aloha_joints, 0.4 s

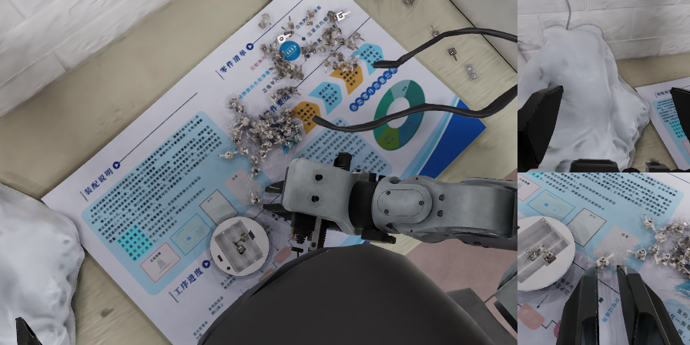R joints 3 -43 32 -35 24 28 1, 191 -66 23, 60 55 -59, 67 -74 -1, 13. L joints 54 60 36 -49 -65 2 3, 220 225 173, 93 -20 -32, -21 -98 0, 82. Camera 115 13 717, 15 -12 -98, -60 -80 0
[0.946, 1.046, 0.627, -0.862, -1.137, 0.034, 0.054, 1.00, 0.045, -0.755, 0.558, -0.616, 0.415, 0.482, 0.010, 0.15]

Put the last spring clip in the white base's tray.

[0.946, 1.046, 0.627, -0.862, -1.137, 0.034, 0.054, 1.00, -0.011, -0.709, 0.595, -0.558, 0.397, 0.484, 0.007, 0.15]
